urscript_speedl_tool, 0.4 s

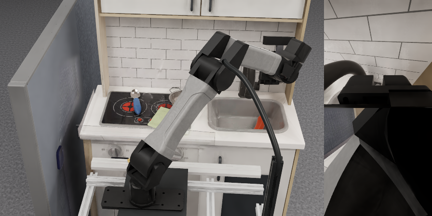R 319 771 1299, -20 36 91, 98 10 17, 0. Camera 914, 0 56 83, 100 0 0

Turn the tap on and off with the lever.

speedl(in_tool([-0.009, -0.011, -0.031, 0.00, 0.00, 0.00]), a=5)
rq_move(255)
